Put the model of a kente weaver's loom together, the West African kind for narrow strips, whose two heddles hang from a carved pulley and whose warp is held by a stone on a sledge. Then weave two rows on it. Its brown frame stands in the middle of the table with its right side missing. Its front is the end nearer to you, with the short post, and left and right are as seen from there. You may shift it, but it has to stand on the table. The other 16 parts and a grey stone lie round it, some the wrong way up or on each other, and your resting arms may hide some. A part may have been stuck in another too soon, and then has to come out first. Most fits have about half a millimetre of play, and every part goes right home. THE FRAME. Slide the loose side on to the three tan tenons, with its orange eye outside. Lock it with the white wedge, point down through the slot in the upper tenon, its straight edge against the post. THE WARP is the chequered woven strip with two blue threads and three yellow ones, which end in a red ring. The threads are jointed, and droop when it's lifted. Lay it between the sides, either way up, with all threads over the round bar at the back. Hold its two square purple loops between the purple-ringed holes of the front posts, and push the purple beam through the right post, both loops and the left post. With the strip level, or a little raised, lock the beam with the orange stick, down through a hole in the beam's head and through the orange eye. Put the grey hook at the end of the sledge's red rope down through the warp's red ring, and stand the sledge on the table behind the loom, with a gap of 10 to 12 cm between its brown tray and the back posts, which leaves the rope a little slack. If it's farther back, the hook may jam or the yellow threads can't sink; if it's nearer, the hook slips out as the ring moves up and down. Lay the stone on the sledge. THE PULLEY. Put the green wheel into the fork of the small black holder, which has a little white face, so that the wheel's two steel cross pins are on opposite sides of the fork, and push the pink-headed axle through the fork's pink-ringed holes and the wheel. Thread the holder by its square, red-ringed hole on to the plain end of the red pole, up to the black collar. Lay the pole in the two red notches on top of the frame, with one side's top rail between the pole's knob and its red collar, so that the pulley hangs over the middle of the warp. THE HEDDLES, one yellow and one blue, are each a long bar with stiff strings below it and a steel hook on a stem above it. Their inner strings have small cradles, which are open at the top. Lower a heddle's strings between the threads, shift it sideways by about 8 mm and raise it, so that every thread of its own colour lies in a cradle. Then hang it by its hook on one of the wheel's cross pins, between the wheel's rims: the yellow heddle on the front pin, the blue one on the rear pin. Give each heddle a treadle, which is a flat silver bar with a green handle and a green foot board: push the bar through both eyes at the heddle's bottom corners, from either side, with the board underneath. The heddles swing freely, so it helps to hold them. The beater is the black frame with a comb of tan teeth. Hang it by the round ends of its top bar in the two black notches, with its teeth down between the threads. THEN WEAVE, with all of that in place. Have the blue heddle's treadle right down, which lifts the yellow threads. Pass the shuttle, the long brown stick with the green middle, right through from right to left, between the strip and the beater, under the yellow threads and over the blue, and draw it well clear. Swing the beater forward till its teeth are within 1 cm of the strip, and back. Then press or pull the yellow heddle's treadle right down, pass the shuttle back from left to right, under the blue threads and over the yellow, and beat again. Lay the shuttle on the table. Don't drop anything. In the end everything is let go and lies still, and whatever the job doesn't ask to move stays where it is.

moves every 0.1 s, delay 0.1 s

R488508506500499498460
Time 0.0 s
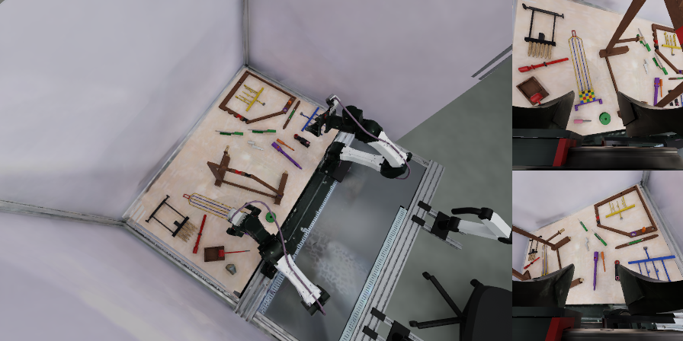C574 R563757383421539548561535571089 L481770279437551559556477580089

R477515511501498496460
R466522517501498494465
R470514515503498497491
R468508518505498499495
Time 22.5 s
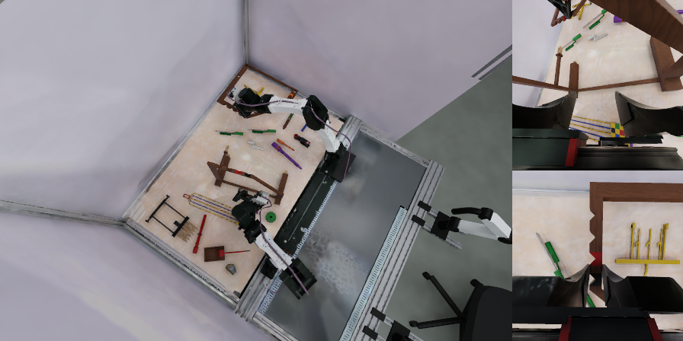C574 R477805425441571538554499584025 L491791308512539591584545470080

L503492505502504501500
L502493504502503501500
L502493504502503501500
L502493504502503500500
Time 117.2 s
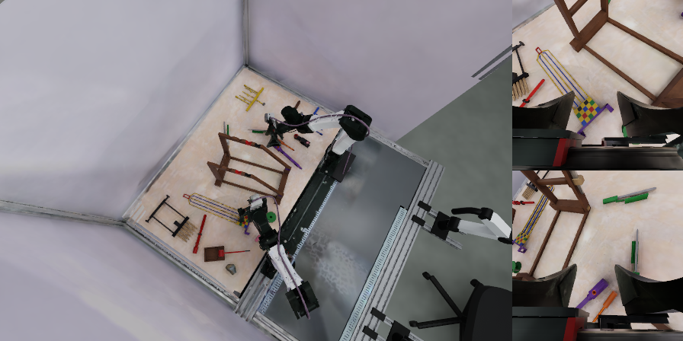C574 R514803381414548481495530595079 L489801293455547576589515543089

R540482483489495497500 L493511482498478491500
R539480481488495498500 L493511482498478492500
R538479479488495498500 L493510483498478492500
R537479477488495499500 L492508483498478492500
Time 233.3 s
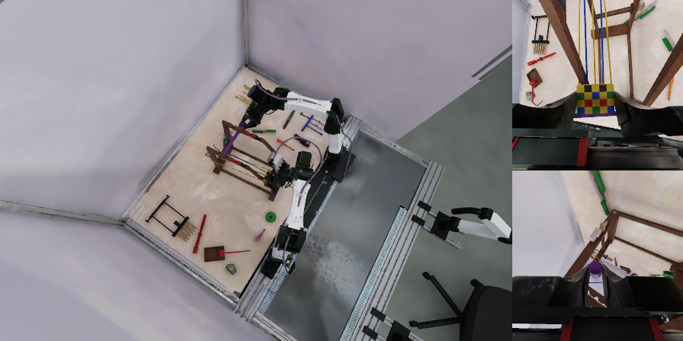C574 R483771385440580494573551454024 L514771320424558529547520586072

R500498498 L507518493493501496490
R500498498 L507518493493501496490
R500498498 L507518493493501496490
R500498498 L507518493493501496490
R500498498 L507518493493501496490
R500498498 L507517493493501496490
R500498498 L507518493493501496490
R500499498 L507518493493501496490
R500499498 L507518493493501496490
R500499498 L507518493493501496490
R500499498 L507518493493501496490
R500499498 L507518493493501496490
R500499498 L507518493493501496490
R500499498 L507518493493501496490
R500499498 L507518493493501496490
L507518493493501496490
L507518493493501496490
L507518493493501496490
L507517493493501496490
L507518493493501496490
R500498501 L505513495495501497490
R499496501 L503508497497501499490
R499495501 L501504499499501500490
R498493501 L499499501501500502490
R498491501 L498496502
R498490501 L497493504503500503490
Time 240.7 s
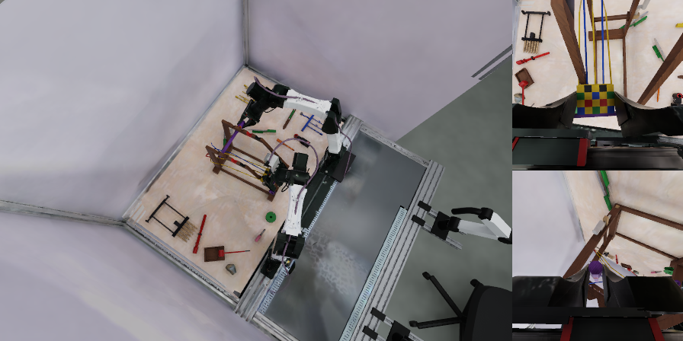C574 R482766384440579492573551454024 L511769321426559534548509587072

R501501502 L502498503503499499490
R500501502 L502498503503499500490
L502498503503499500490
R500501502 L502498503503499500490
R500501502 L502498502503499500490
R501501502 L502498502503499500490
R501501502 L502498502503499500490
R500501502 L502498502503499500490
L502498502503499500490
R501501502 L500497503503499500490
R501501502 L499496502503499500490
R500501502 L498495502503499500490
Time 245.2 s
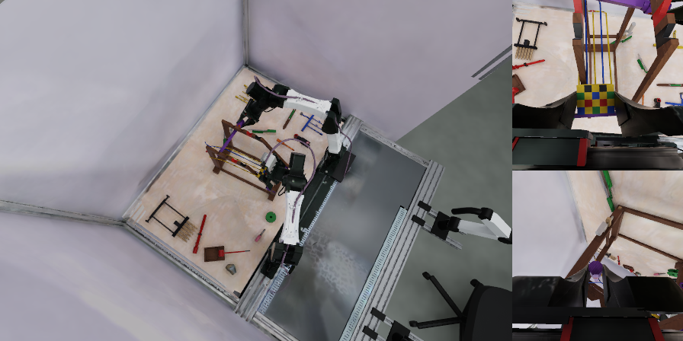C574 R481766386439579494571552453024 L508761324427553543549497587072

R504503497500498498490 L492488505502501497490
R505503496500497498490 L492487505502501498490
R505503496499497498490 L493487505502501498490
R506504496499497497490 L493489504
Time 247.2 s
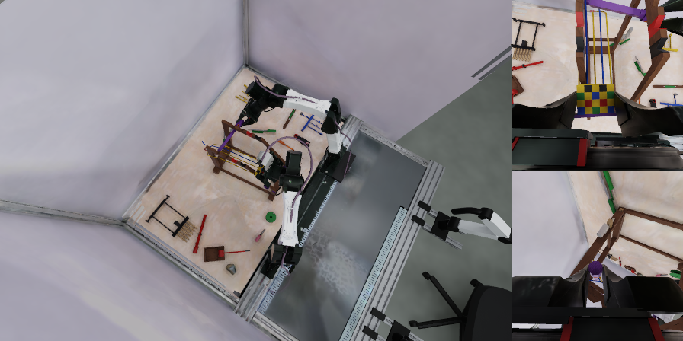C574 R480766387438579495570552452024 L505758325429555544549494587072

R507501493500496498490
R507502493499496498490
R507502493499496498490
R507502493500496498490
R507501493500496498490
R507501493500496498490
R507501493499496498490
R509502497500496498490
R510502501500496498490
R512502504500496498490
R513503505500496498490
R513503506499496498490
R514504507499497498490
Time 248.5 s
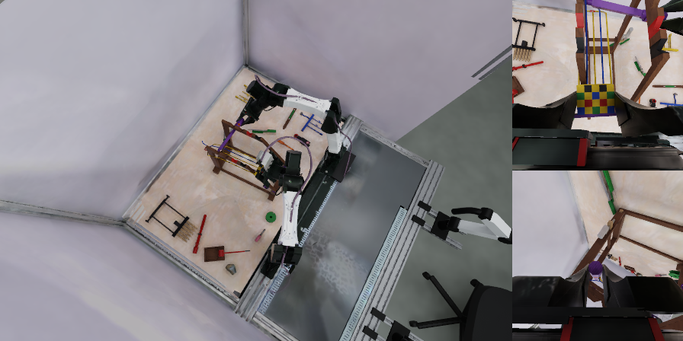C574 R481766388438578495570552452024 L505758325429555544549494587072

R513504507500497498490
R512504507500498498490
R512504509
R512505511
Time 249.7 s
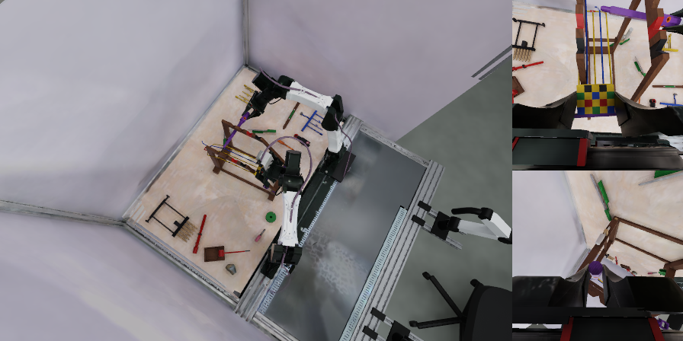C574 R487767397439579491573551454024 L505757325429555544549494587072

R511504522
R513505526
R515505531
R516505533
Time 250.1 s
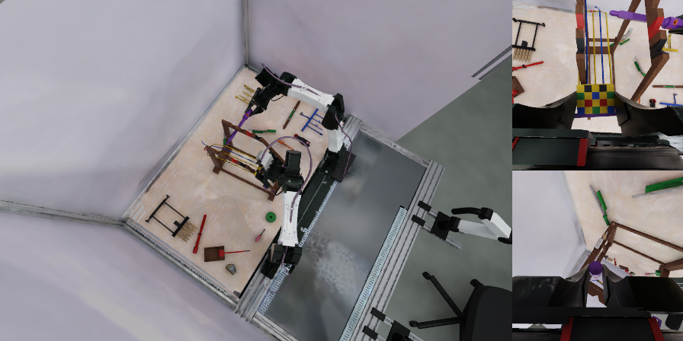C574 R491768402440580492573550454024 L505757325429555544549494587072

R516506534
R516507535
R514507532500500500490
R512505529
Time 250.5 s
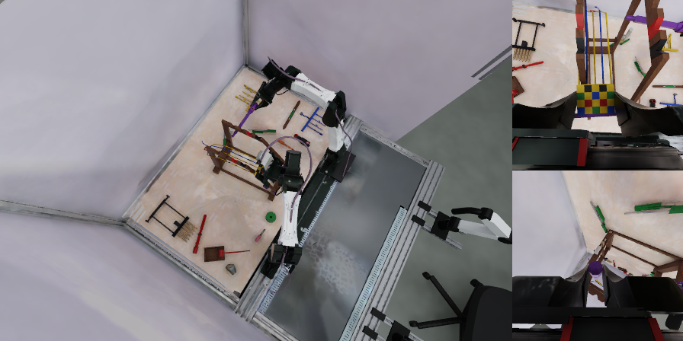C574 R497770412441580492573550453024 L505757325429555544549494587072

R509501524
R504499516
R503498514
R501498513
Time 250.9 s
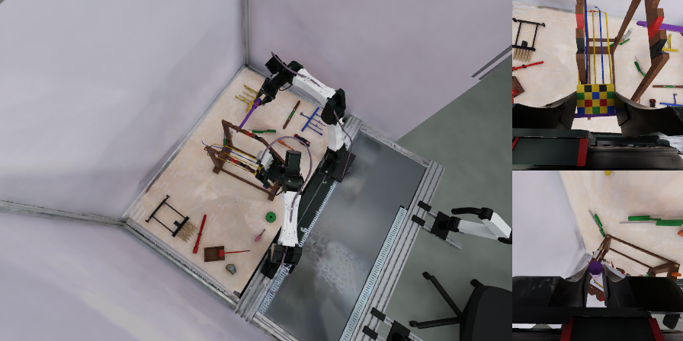C574 R501771418441580491574549454024 L505757325429555544549494587072

R502499515
R503500516
R502500516
R502500515
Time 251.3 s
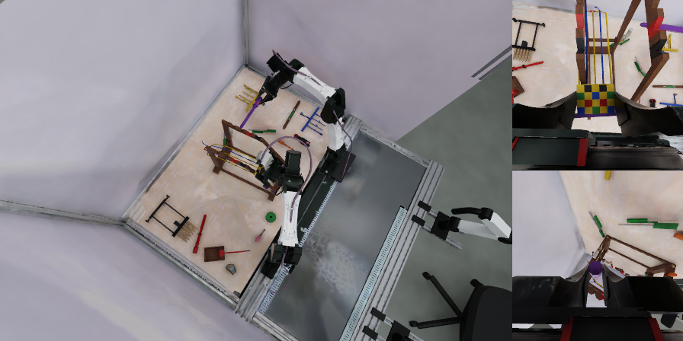C574 R503771420441580491574549455024 L505757325429555544549494587072

R501499515500501502490
R500499512
R499499510
R498499507
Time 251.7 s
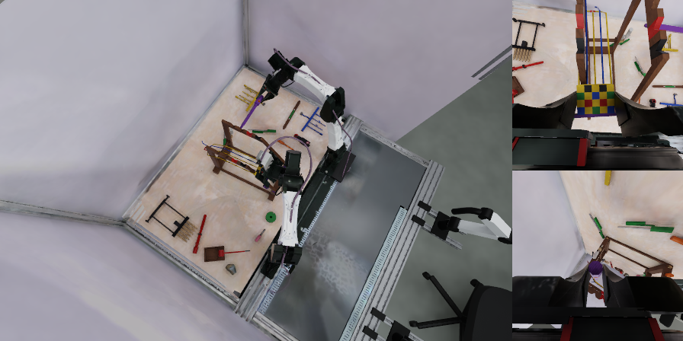C574 R504771423441580490574550456024 L505757325429555544549494587072

R497498506
R497498507
R497498507500503501490
R497498507500503501490
R497498508500503501490
R497499508500503501490
R496499508500503501490
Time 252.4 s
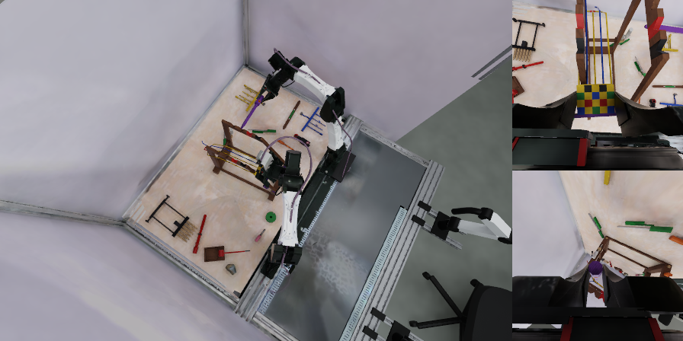C574 R504771423441580490575550456024 L505757325429555544549494587072

R497499508500503501490
R497499508500503501490
R497498508501503501490
R497498508501503501490
R497498508501503501490
R497498508501503501490
R497498508501503501490
R497499507500503501490
R497500506500503501490
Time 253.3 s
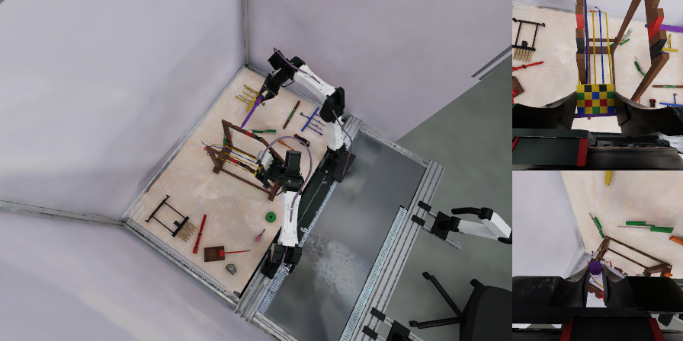C574 R504771423441580490575550456024 L505757325429555544549494587072

R498501505
R498500505
R498500504
R498500504
R497500504
R497500504
R497500504
R497500504 L498498501
R497500504 L497496502
R498500503 L496494502501500501490
R499500503 L496492503
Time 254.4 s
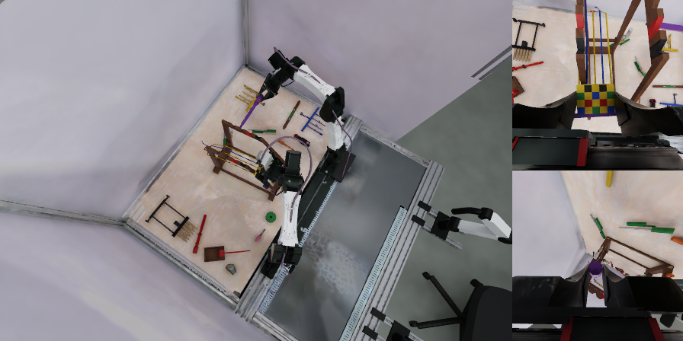C574 R504771424440579491574550455024 L505757325429555544549494587072

L495490504
L493488505
L493486505
L491485506
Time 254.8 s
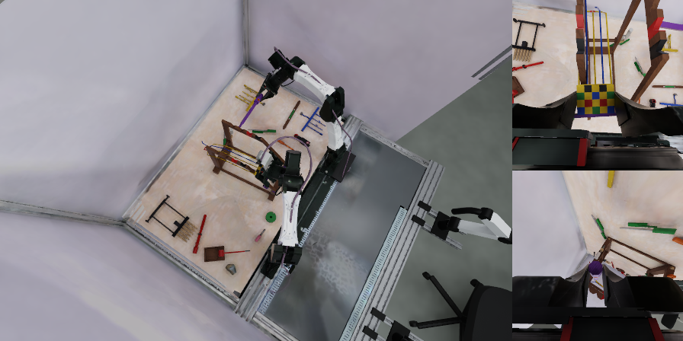C574 R503771424440579491573551455024 L505757325429555544549494587072

L491484507
L490483507502500502490
L490483508502500502490
L490484508502500502490
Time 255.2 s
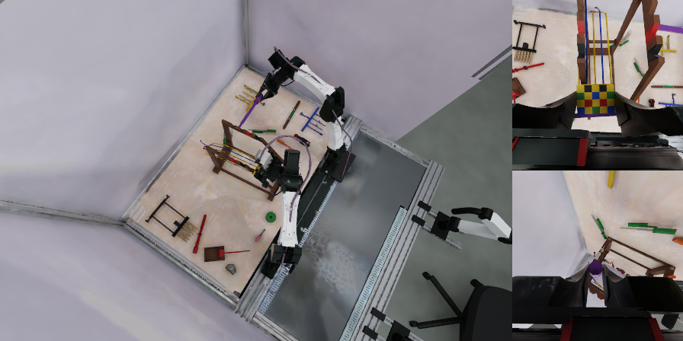C574 R503771425439579491573551455024 L504755325429555544549494587072

L490483508502499502490
L490484509502499502490
L490484509503499502490
L490486509502499502490
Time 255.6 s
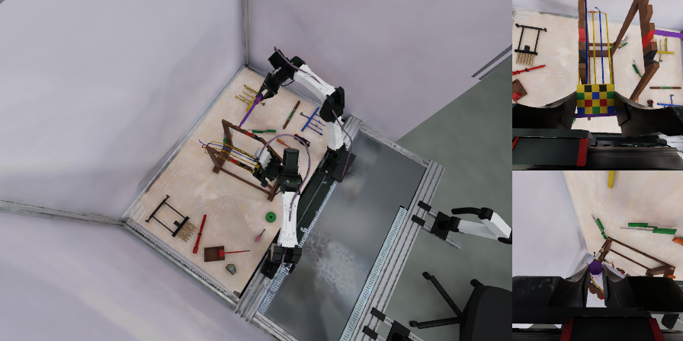C574 R503771425439579491573551455024 L502753326429554545550494586072

L489486510503499502490
L488484510503499502490
L488485510503499502490
L488484511503499502490
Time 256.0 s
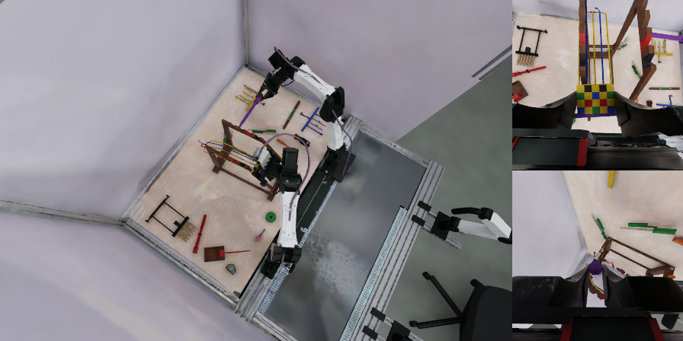C574 R503771425439579491573551455024 L501751326429554545550493586072

L488484511503499502490
L488484511503498502490
L488485511503498502490
L488485511502498502490
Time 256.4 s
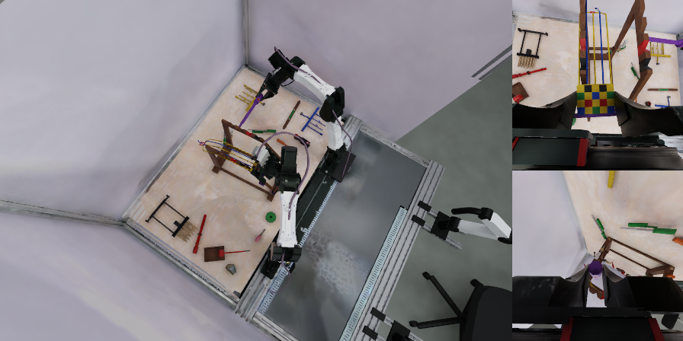C574 R503771425439579491573551455024 L500748327429553546550493586072

L489487510
L489487510502499502490
L488487509502499502490
L489489509
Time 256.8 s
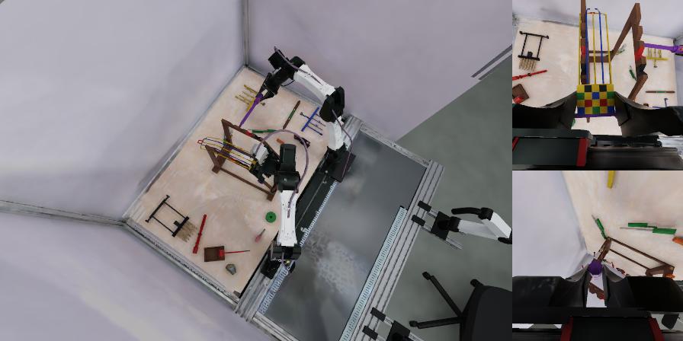C574 R503771425440579491573551454024 L499746328428552546549492587072

L489489509
L490490508
L491491507502499502490
L491493507
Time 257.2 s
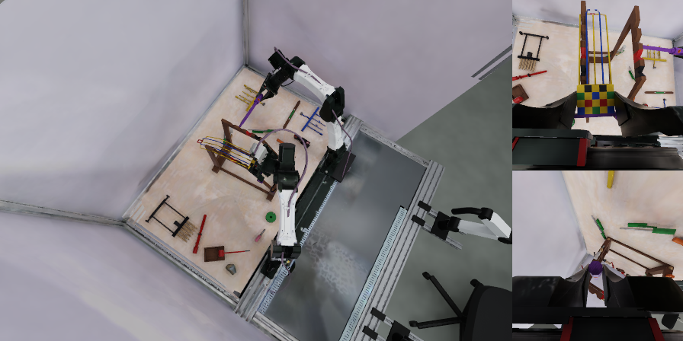C574 R503771425440579491573551454024 L498745329428552546549492587072

L492493506
L492493506
L492493506
L492493506
L490492507501499503490
L489490508502499504490
L491492507501500504490
L492494505500500505490
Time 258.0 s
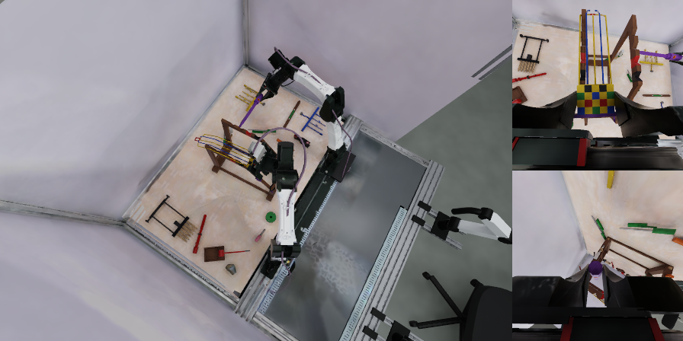C574 R503771425440579491573551454024 L496742331426549547548489587072

L497502501495502503490
L502512498491504501490
L504516497489505500490
L505518497489506500490
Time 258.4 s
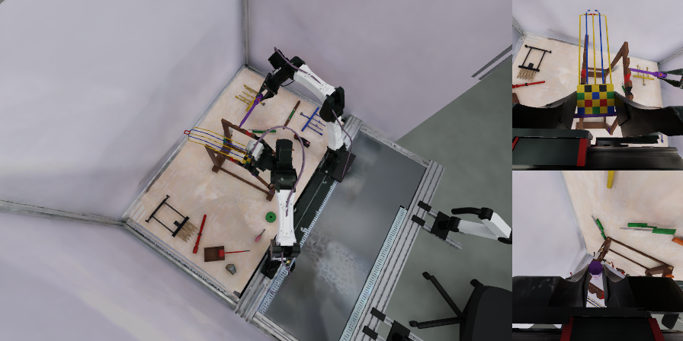C574 R503771425440579491573551454024 L491735333421539547545484588072

L505519497488506499490
L505520498488506499490
L505521497487506499490
L505521498488507499490
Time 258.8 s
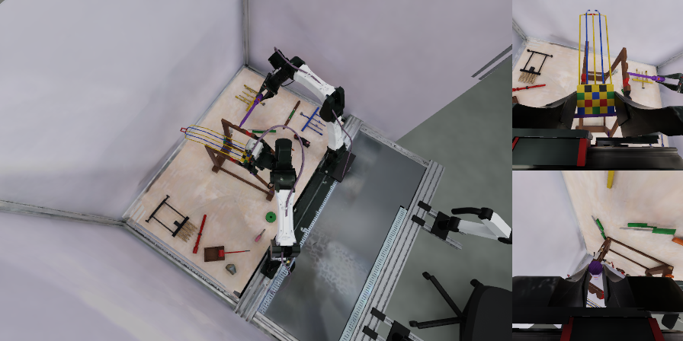C574 R503771425440579491573551454024 L490733334419535547544484588072

L507522498487507498490
L508524497487507497490
L510527496486507497490
L511527496487507496490
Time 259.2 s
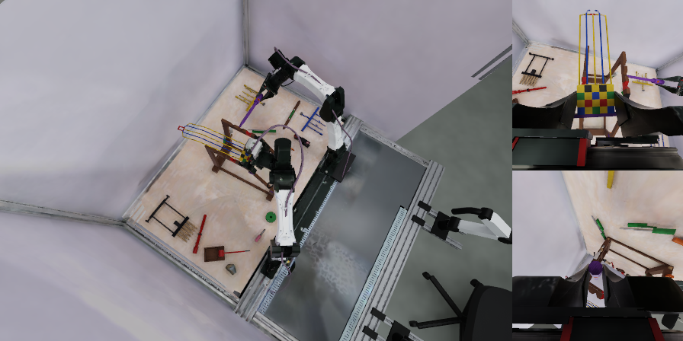C574 R503771425440579491573551454024 L489732334418533547544484588072

L511527496487507496490
L511528496486507496490
L511528496486507496490
L511528496486507496490
L511529496486507496490
L511529496486508496490
L512529496486508496490
L512529496486508496490
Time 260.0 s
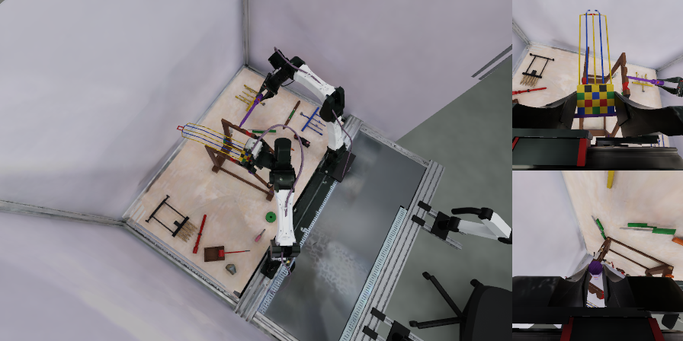C574 R503771425440579491573551454024 L488731334418532547544484588072

L512530496486507495490
L512530495486507495490
L512530495486507495490
L512530495486507495490
L512530495486507495490
L512530495486507495490
L512530495486507495490
L511528496487507495490
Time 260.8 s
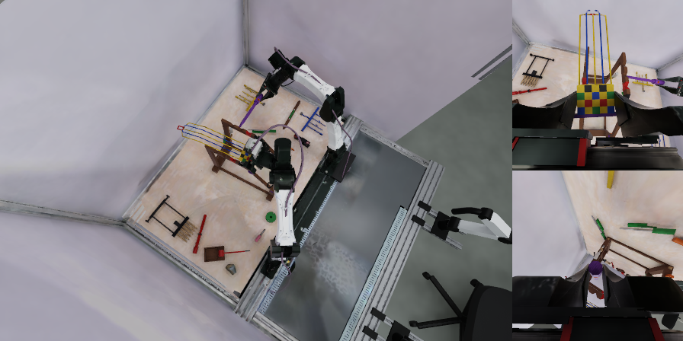C574 R503771425440579491573551454024 L489732334418533547545486588072

L509524496489506496490
L506516496492504497490
L505511497494503498490
L504508497495502498490
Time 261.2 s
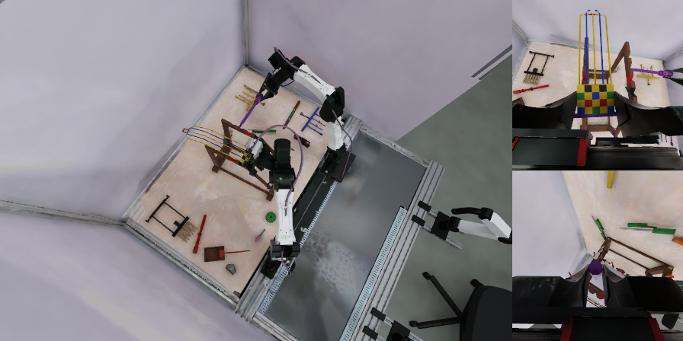C574 R503771425440579491573551454024 L490736334421538547547490588072

L504508497495502499490
L503507497496502499490
L503507498496502499490
L503507498496502499490
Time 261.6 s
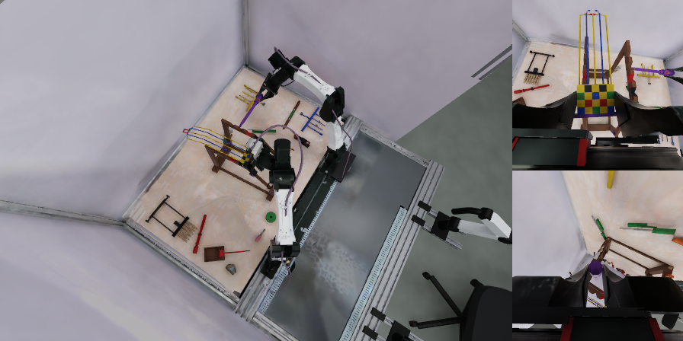C574 R503771425440579491573551454024 L490737333421539547547491588072

L503506498496502499490
L503506498496502499490
R513507497499501496490 L505505500497502499490
R526514495499501492490 L506505503497502500490
R530515494499501491490 L507504504497502500490
R537509493500500491490 L508503507497502500490
R540505489501499491490 L509502509497502501490
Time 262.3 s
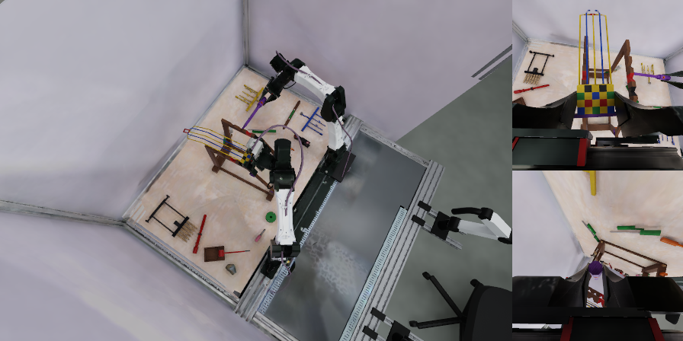C574 R509778424446583489576543451024 L491737334421539548548491587072

R537504487501499492490 L507502509498502501490
R540507485500498490490 L507501508
R540509484499498489490 L506498508499501502490
R537509485499498490490 L506498508
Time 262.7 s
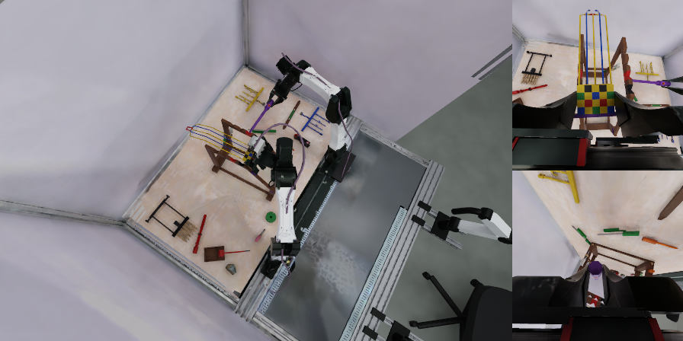C574 R519781422453588489578536450024 L492738336422539549550491586072

R540510482498498489490 L506497509
R542510480498497489490 L506495510499500503490
R538508480498497491490 L504494509500500503490
R540508478497497490490 L504495508499500504490
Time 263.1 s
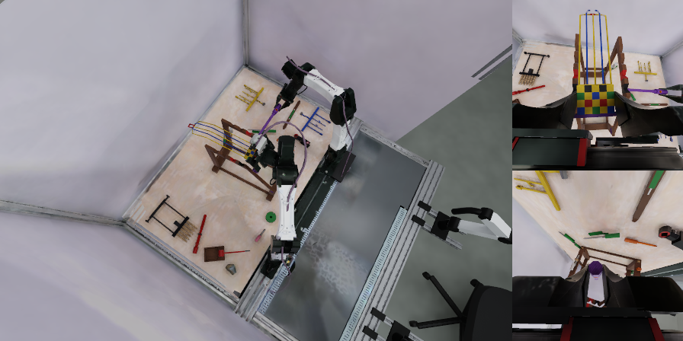C574 R530786418462591487582527449024 L494737338422538550551491586072

R541509477496496490490 L504496508499500504490
R537507478496496490490 L504496508499500504490
R539508475496496490490 L505495509500500504490
R540508473495496489490 L505494510500500503490
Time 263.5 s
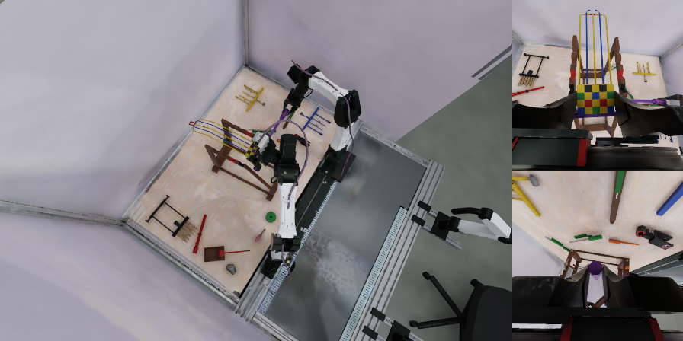C574 R540790413469594483584518449024 L495737340422537550551492586072

R537507474496496490490 L505493509500499503490
R539506474495496490490 L503494507
R540507472494496490490 L502497503499499503490
R538507472494496490490 L501499500498499502490
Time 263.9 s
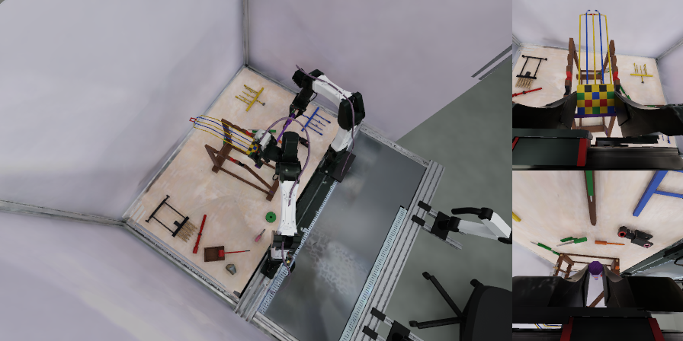C574 R549794408477595480586510449024 L496736343422535551551491585072

R535506471494496491490
R530505473494495492490
R528505474494496492490
R525504477494496493490
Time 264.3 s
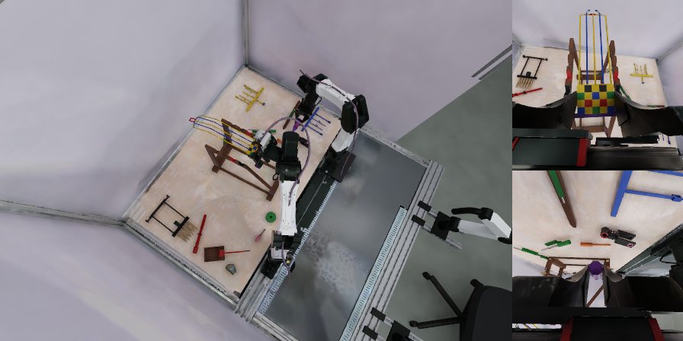C574 R558797402483596476587503450024 L496736343421535551551491586072

R521504479495496494490
R517503481496497495490
R514503483496497495490 L500502499
R512503485496497496490 L499502499
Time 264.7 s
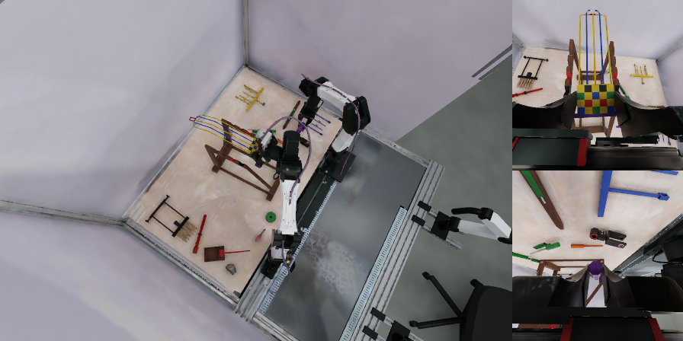C574 R562799398487596474587498451024 L497735343421534550551492586072

R510503486497497496490
R510504486497497497490
R509503487498497497490
R507500490498498498490
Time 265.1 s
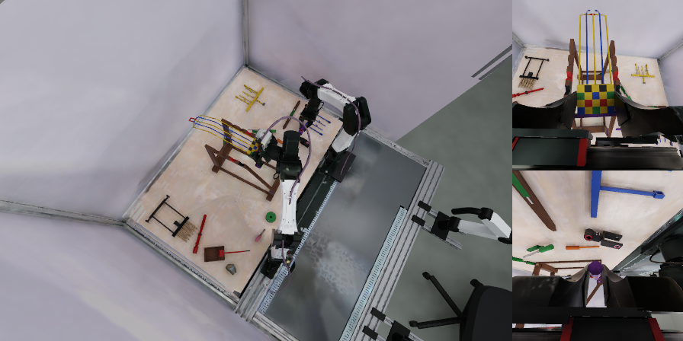C574 R564801396490595472587495452024 L497736343420535550551493586072

R506499492498498498490
R505498493498498498490
R505497492498498498490
R505497492498497498490
